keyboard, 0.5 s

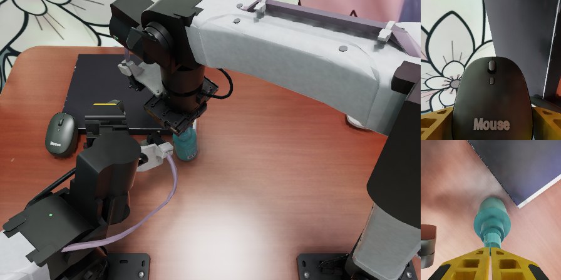R -55 448 271, -11 99 9, 62 0 78, 0. L -189 458 267, -26 33 91, -19 90 -39, 57. Camera 581, -1 89 46, 100 1 0

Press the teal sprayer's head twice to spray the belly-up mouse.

R> a1 r7 L> d3 k1 e4 l3 x6
